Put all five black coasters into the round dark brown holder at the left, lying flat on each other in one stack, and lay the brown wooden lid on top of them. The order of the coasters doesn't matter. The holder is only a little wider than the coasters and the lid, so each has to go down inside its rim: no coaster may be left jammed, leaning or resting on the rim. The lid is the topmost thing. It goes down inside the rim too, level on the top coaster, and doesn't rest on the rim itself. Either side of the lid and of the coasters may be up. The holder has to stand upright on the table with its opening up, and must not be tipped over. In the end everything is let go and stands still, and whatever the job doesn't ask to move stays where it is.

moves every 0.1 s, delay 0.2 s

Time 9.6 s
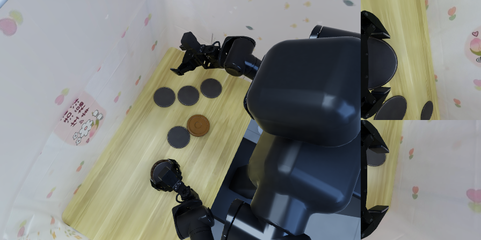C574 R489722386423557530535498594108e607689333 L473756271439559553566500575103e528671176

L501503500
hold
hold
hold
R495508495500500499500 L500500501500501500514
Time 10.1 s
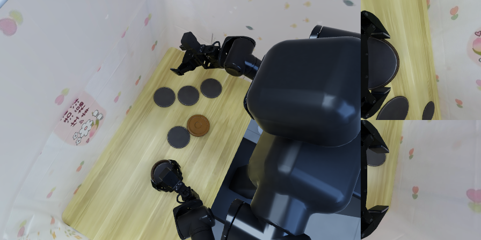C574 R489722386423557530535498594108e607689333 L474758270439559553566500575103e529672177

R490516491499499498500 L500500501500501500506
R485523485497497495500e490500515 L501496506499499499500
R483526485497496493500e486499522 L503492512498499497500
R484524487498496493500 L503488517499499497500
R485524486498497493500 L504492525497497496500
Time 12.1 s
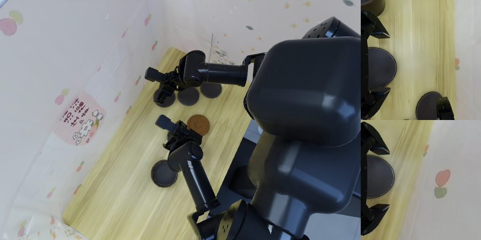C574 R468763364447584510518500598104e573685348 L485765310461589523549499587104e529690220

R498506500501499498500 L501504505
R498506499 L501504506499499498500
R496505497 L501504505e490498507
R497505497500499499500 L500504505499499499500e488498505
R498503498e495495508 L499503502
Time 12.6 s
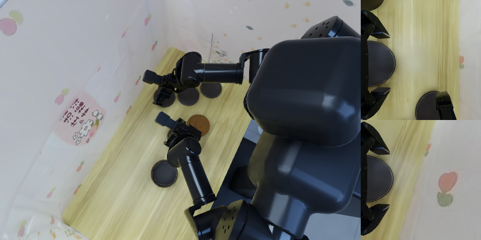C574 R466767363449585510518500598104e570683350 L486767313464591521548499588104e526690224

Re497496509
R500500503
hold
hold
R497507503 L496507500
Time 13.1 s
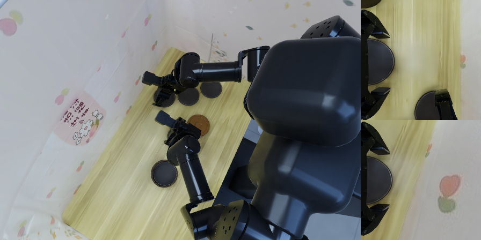C574 R466768362449586509517500599104e568681351 L486768314464591520547500588104e523690226

R495515505 L493515500500499499500
R497514502 L495514500
R499510500 L498510500
R503506499e499498505 L503506499e493498499
R507504498e505499508 L506504497e493498495
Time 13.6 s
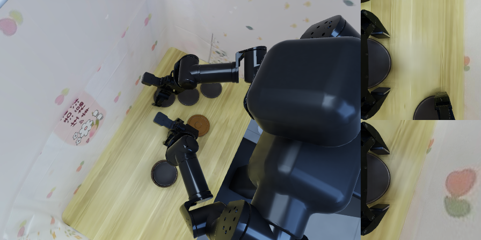C574 R465772363449586509517500598104e565681351 L484773314465592519546499589104e522689227

R512503498 L508502494
R515502497 L513501492
R513502497 L512501494
R509502498 L508501496
R505502499499500499490 L504500498499500500490
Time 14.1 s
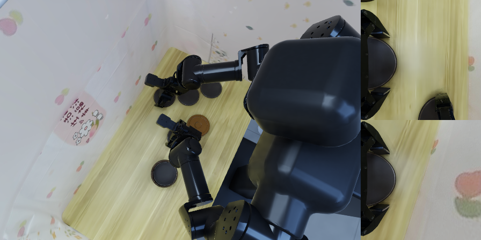C574 R468773363449585509517500599104e568681353 L488774312464591519546499589104e521689225

R503502499499500499490 L502501498499500500490e495499498
R503502499499500499491 L502501499500501500491e495499498
R503503499500500499491 L500501499500501501491
R503503499500500499491 L500501498500500500491
R503496499 L500495498
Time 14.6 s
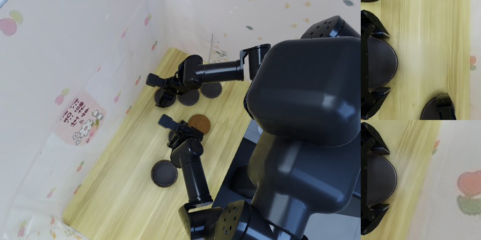C574 R469773363449585509517500598103e570681353 L489774312464591519546499589104e521689224

R503490499 L500488498
R500476500e509497514 L500475501
R498466501e511496516 L500467502
R497477502 L500478503
R496491501 L500492503
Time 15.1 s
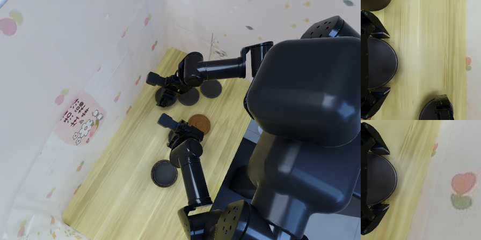C574 R471767362451587509518500598103e572681356 L489767311465592518546500589103e521689222

hold
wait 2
L496494491501502503490
L492490482503503505490
L489487476505504508490
L489484473506506510490
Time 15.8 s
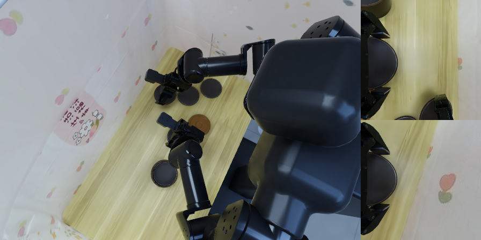C574 R470763362450586509517500598103e573680358 L488762309462590521548500588103e520688217

L491485474505506509490
L491485474506505509490
L491484473507506509490
L492487472506506508490
L491488472506506509490
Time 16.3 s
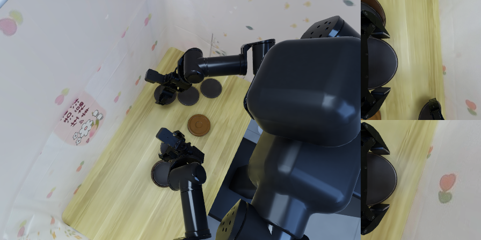C574 R470763362450586509517500598103e573680358 L481754296449579534555500583103e518682197

L491488470507506509490
L493489471506505508490e505478468
L491494470505504507490e506480473
L489499468505503505490
L488502467503503505490
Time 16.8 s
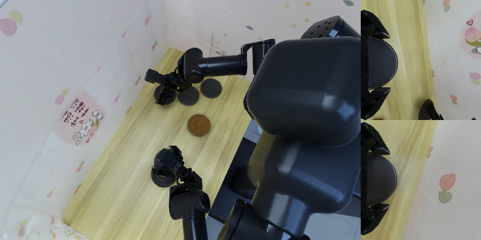C574 R470763362450586509517500598103e573680358 L475747282441565548564500577103e517671180

L495512481501502502490
L500519493
L501518498
L500510499
L501508499
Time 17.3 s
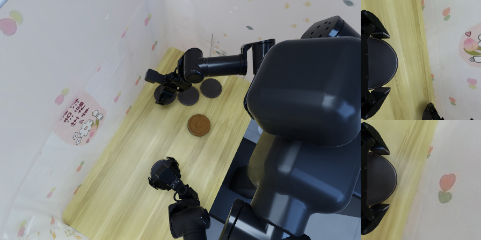C574 R470763362450586509517500598103e573680358 L472751272440560553566500575103e519667174

L501508499
L502509498
L502508498
L503508499
L503508498
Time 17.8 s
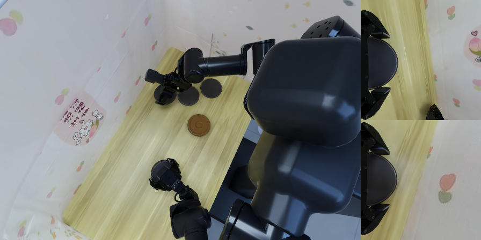C574 R470763362450586509517500598103e573680358 L473755271440560553566500575103e520669176

L503507498
L502506498
L502503500
L501501500
hold
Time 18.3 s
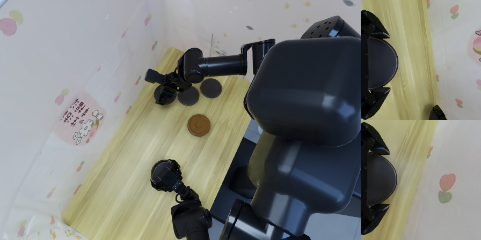C574 R470763362450586509517500598103e574681357 L473758271440560553566500575103e521670177

hold
R500498488500499501490
R500496476500498502490
R500495465500495503490 L500501500500500500514
R499495461500493504490 L500501500500500500505
R499494460500493505490
R500497473500496504490
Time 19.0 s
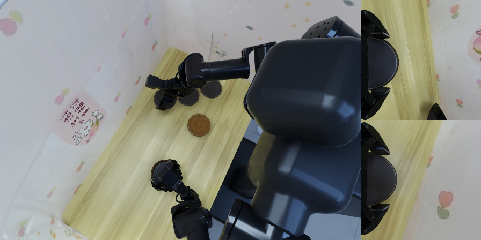C574 R470761353446584508513499599103e576682355 L474758271440560553566500575105e521670176

R500497472499496504490 L498495496500499500500
R499495468500495504490 L497490492500498500500
R500494460500493505490 L495487491500497501500
R500496472499495503490e502500500 L496491494
R501497472499495503490e501500500 L494490487500495500500
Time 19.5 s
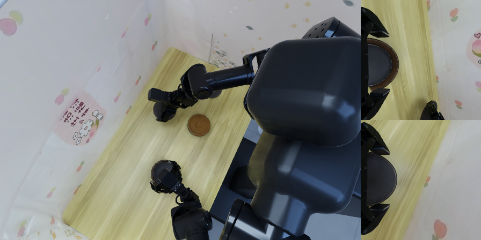C574 R469759338439579503504500600103e580684352 L473756269439560552565500576107e521668175

R498494470501494505490 L489486478500491499500
R499493461500493505490 L488483475500490499500
R500496472499496503490 L492488484500493500500
R500496473499496503490 L492490484500493500500
R500495468499494505490 L490488477499490499500
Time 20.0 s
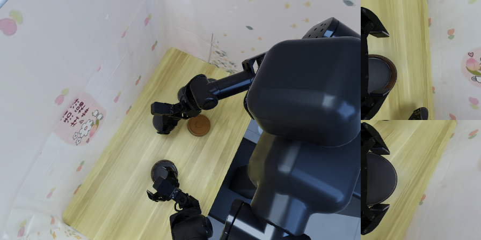C574 R469756323434575497494500600103e581685350 L469750260434561544555500583107e520662170

R500494459499493505490 L487486473499489500500
R501497472499496503490 L492490484500493500500
R500495472499496503490 L493491483500493500500
R500495468499494504490e496500498 L490488477500491500500
R500493458498493505490e495500496 L488487473500490499500
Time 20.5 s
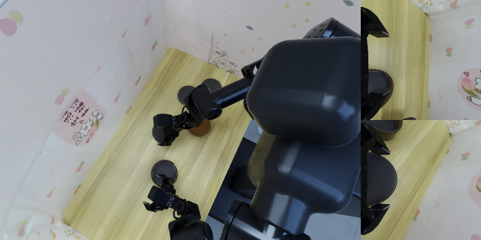C574 R469754309430570491486500599103e582686347 L465745249428562533542500591107e519657166

R500496474500495504490 L492491482500493499500e503491494
R500496474499495504490 L492491482500493500500e504492494
R500495469499494504490 L490490476500490500500
R500494461499493504490 L488488473499490500500
R500497473499496503490 L493491483500494500500
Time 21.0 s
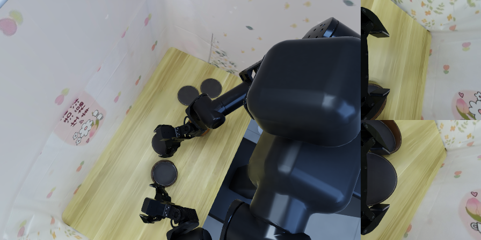C574 R469751294426565483477500597103e580687345 L460740238425562521527500596107e519651163

R500497473498496503490 L492491482500493500500
R501496468498494504490 L491491476500490499500
R502495460498493505490e491500492 L488488473500490499500
R502498473499496503490e491499496 L493492482500493499500
R500499474500497501490 L492492483500495500500
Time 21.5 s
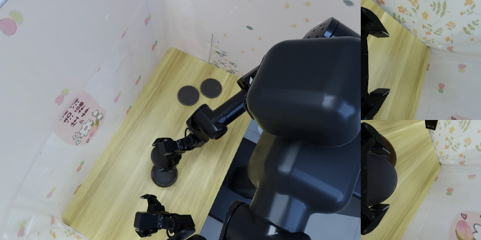C574 R469749278423559474468500595103e578688340 L455735225423563508511500599107e516645161

R499499469 L491491477500493500500
R500498464499498501490 L489489476499494500500
R501500473 L493492482500496500500
R501509489 L497496493
R501515497
